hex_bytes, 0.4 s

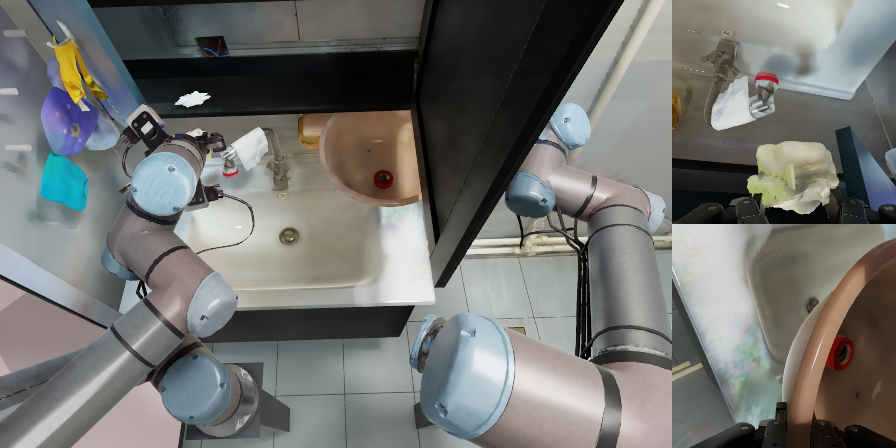R 222 759 562, -51 80 33, -77 -59 23, 16. L -301 621 533, -21 60 77, -97 -1 -26, 50. Camera 1008, -2 88 48, 100 2 0

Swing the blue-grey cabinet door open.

800800800800800800FFE8788C77658F88338C4E26
